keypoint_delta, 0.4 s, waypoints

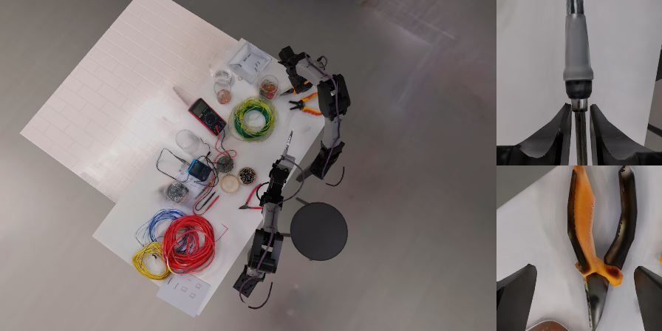R 239 1303 647, 40 88 24, 40 6 -91, 76. L 149 1287 240, 30 50 81, 93 4 -36, 14. Camera 1351, 0 98 18, 100 0 0

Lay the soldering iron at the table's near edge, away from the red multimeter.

R500531500505508489508492481 L500530499483519493510521482
